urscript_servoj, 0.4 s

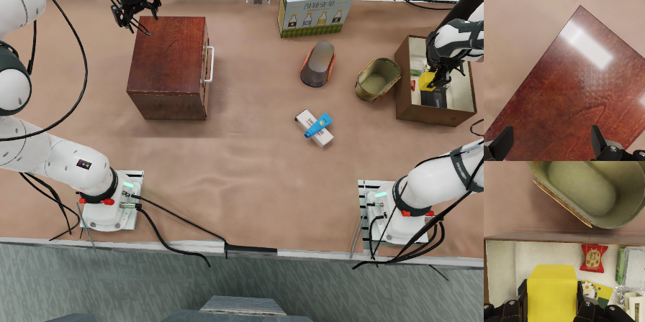R joints 22 -4 -38 -143 -5 141 -96, 440 -656 150, 0 -1 -100, 99 -11 0, 51. L joints -16 -8 0 -120 -2 110 -54, 488 382 331, 0 0 -100, 63 -77 0, 88. Camera -248 27 1080, 34 2 -94, 4 -100 0
servoj([0.3828, -0.0717, -0.6650, -2.5033, -0.0844, 2.4538, -1.6822]) # right
rq_move(107) # right
servoj([-0.2713, -0.1400, 0.0029, -2.0900, -0.0304, 1.9141, -0.9442]) # left
rq_move(1) # left

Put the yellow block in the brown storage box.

servoj([0.3782, 0.1237, -0.6473, -2.5034, 0.1457, 2.6056, -1.8539]) # right
rq_move(222) # right
rq_move(0) # left
